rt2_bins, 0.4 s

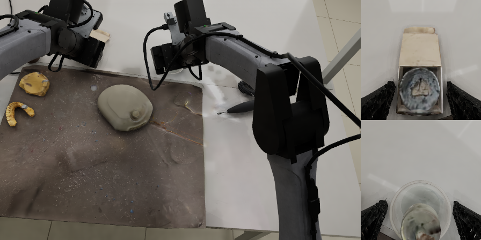R 560 -137 21, 49 15 -86, 29 -96 0, 93. L 584 85 16, 52 -25 -82, -43 -90 1, 71. Camera -6 6 699, 48 -19 -86, -9 -98 16

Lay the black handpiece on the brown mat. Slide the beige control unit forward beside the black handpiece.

0 100 115 156 126 129 138 110 128 129 150 128 128 128 59
